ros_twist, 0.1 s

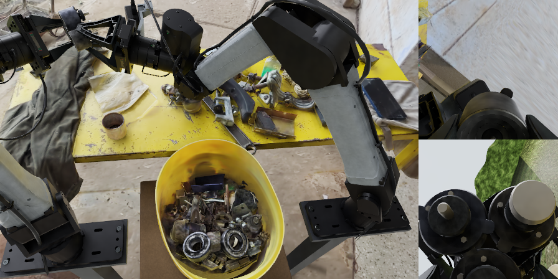R 345 229 193, 23 96 16, 32 9 -94, 54. L 373 272 184, 62 -77 -13, 57 34 75, 38. Camera -174 80 567, 56 -13 -82, -13 -99 6

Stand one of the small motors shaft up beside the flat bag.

right_twist: {linear: {x: 0.000, y: 0.000, z: 0.000}, angular: {x: 0.00, y: 0.00, z: 0.00}}
right_gripper: {position: 0.050}
left_twist: {linear: {x: 0.000, y: 0.000, z: 0.000}, angular: {x: 0.00, y: 0.00, z: 0.00}}
left_gripper: {position: 0.000}
